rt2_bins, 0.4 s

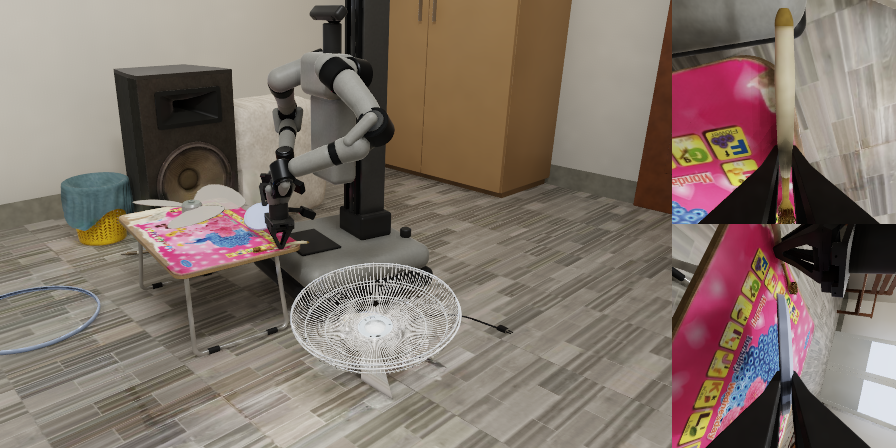R 292 27 379, 60 65 -46, 32 33 89, 8. L 319 195 303, -2 -1 -100, 14 99 -1, 9. Base. Camera 991 1697 968, -47 -81 -34, -87 50 0

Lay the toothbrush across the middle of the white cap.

0 128 128 127 127 128 128 255 130 126 150 127 130 130 255 128 128 128
